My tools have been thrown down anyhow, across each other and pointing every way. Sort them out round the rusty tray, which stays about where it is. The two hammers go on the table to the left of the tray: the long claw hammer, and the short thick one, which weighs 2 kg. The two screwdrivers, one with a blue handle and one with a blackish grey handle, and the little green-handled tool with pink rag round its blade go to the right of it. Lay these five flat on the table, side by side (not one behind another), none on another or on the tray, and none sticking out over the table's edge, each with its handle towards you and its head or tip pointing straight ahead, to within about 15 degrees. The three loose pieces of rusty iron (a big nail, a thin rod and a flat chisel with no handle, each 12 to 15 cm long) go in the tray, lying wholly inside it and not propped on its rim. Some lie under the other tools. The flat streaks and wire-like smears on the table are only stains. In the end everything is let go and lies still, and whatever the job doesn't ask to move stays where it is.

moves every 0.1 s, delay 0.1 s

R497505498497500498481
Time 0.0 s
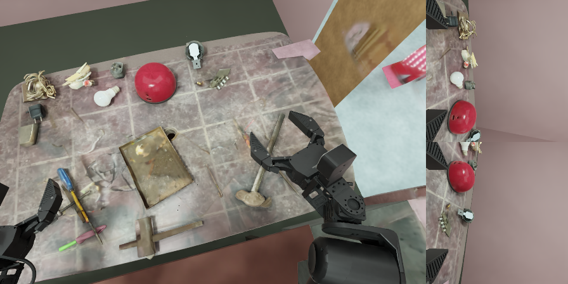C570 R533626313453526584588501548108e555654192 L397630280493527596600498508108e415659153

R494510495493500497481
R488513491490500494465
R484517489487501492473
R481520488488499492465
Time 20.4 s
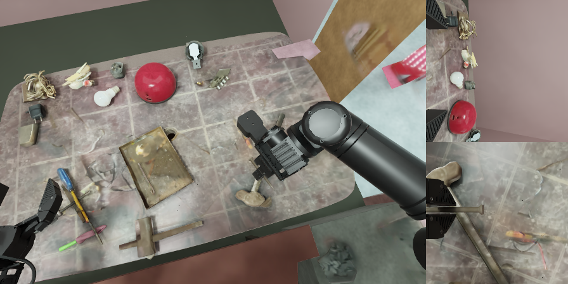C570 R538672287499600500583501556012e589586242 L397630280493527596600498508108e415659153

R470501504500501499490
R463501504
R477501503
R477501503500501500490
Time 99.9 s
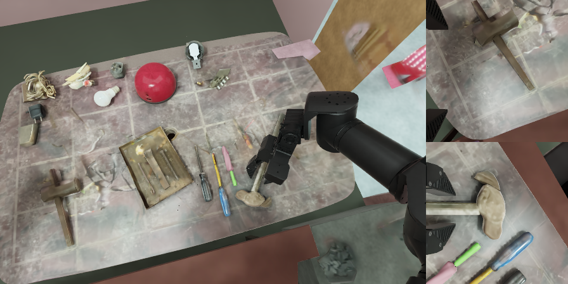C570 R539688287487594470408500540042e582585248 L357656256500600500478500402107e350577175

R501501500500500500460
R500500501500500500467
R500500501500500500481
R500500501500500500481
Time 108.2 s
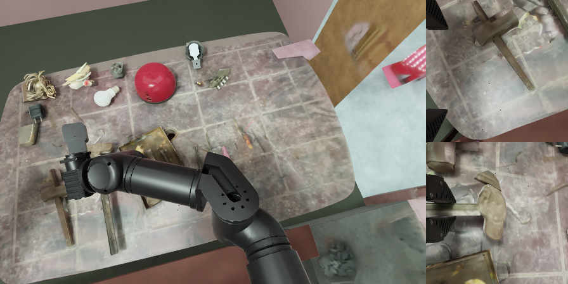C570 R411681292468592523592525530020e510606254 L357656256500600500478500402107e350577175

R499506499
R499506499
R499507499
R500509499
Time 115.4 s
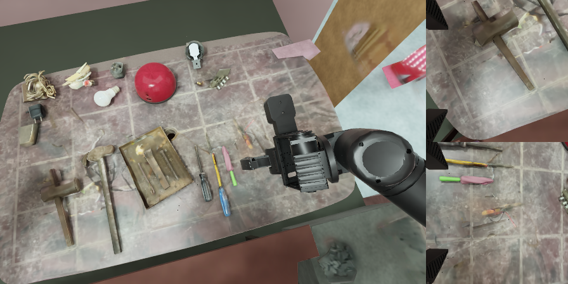C570 R539652295493596529597500524108e602583226 L357656256500600500478500402107e350577175

R499498501
R499498501
R499498501
hold
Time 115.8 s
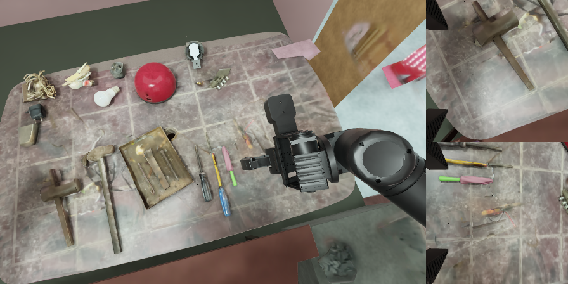C570 R539651295493595529597500524108e602583226 L357656256500600500478500402107e350577175

hold
hold
hold
hold
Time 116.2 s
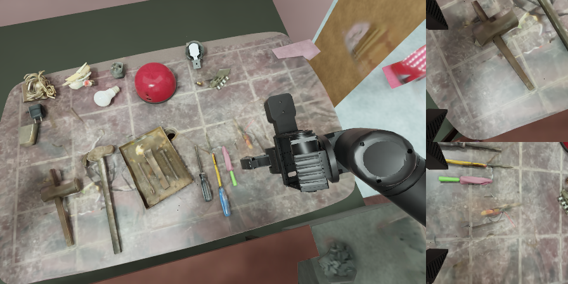C570 R538651295493595529597500523108e602583226 L357656256500600500478500402107e350577175

hold
hold
hold
hold
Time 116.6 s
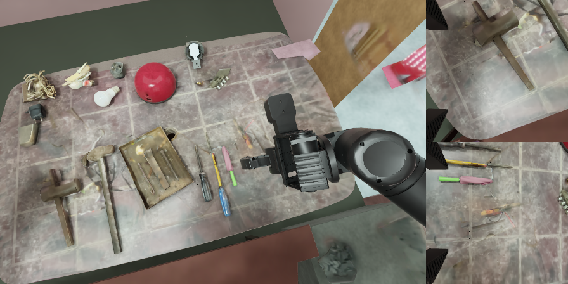C570 R538651295493595529597500523108e602583226 L357656256500600500478500402107e350577175

done
